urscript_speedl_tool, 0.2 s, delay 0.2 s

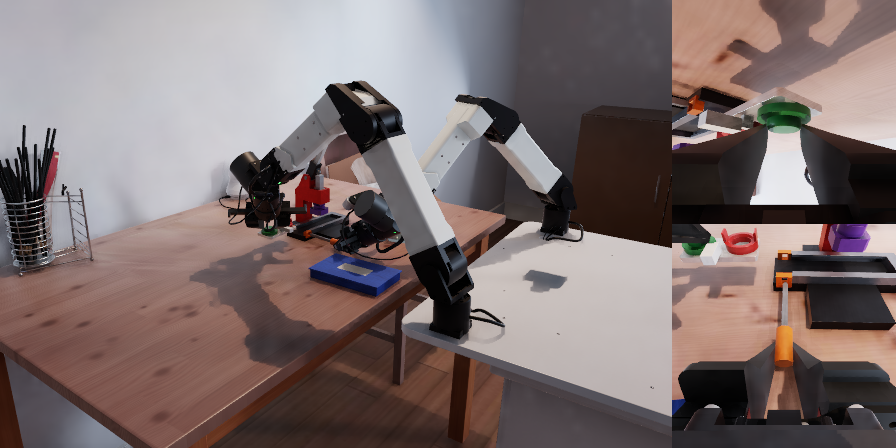R 12 488 1251, -65 52 56, 65 -1 76, 15. L -151 443 1257, -6 68 73, -100 0 -8, 24. Camera 502, 0 33 94, 100 -1 0

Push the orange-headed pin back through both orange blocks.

speedl(in_tool([0.010, -0.001, 0.015, 0.00, 0.00, 0.00]), a=5) # right
rq_move(255) # right
speedl(in_tool([0.000, 0.000, 0.000, 0.00, 0.00, 0.00]), a=5) # left
rq_move(255) # left
